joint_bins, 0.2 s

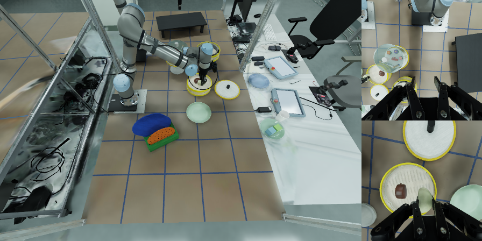R joints 87 -69 99 -121 -90 -15, 599 -271 117, 0 0 -100, 20 -98 0, 36. L joints -88 -82 -84 -104 90 -181, 427 253 438, -1 0 -100, -5 100 0, 57. Camera 424 -1125 998, 0 49 -87, 100 -1 -1

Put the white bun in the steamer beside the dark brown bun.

128 128 128 128 128 128 103 128 128 128 128 128 128 166
